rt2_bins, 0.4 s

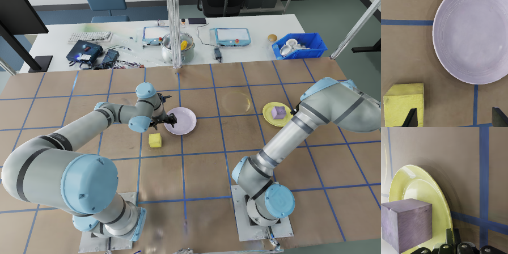R 533 -686 26, -1 70 -72, 1 -72 -70, 4. L 419 90 126, -1 -15 -99, 1 -99 15, 88. Camera -110 -14 1038, 50 -3 -87, -6 -100 0

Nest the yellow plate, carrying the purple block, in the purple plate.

0 126 178 128 128 128 128 255 156 52 128 85 127 129 0
